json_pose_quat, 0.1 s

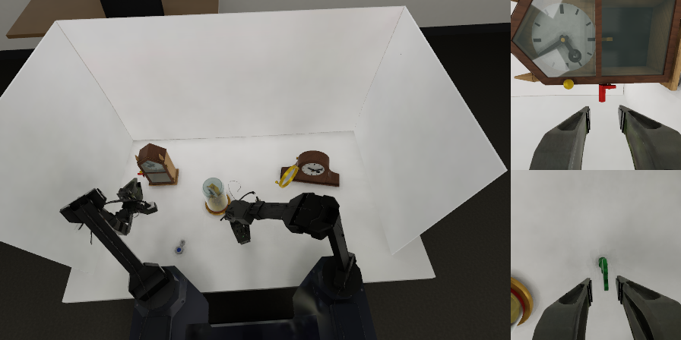R 204 23 74, 0 -6 -100, -97 -25 1, 24. L 429 454 100, 99 -10 -2, -2 0 -100, 29. Camera -163 -31 1092, 53 -1 -85, -6 -100 -2
{"right": {"position": [0.204, 0.023, 0.074], "rotation": [0.022, 0.791, -0.611, 0.018], "gripper": 0.024}, "left": {"position": [0.429, 0.454, 0.100], "rotation": [0.469, -0.479, 0.530, -0.520], "gripper": 0.029}}

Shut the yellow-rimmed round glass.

{"right": {"position": [0.242, 0.004, 0.116], "rotation": [0.012, 0.791, -0.608, 0.068], "gripper": 0.022}, "left": {"rotation": [0.469, -0.479, 0.529, -0.521]}}
